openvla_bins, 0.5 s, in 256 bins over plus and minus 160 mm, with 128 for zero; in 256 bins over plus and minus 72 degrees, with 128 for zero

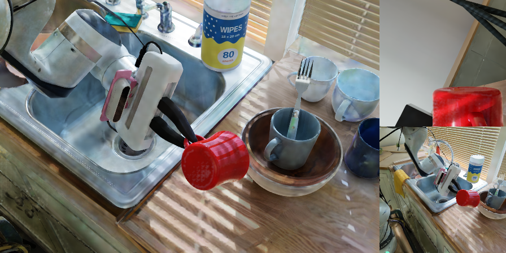R -1 25 735, 65 61 -45, -38 78 50, 12. Camera 900, 0 -64 -77

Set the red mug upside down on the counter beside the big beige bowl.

134 159 148 75 79 166 0
